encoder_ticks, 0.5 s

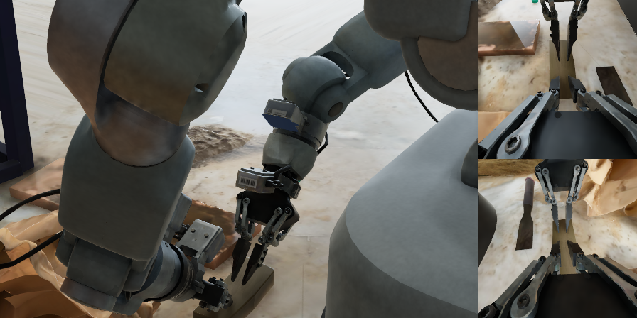R joints -52 65 -40 83 -3 -13 -29, 197 135 49, -3 71 -71, 100 5 0, 16. L joints 61 -33 30 -78 -9 -22 31, 196 179 36, 3 -72 -69, -100 -4 -1, 17. Camera -318 885 697, 51 -73 -46, -82 -57 0
1459,2784,1597,2995,2019,1895,1717,16,2745,1671,2388,1163,1945,1797,2403,17

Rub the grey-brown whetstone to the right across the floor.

1459,2804,1590,2942,2015,1930,1727,17,2749,1693,2384,1128,1938,1828,2402,17
